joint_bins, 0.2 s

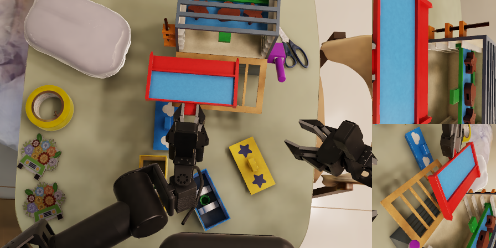R joints -13 -80 51 -122 -52 7 10, 370 -193 204, 46 68 -56, 83 -56 0, 49. L joints -6 29 -55 -116 41 17 61, 419 50 171, 91 -3 -42, -3 -100 1, 28. Camera 163 45 1168, 22 1 -97, 5 -100 0

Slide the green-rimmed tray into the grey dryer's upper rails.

128 129 128 127 128 129 126 119 125 114 122 139 122 129 131 0
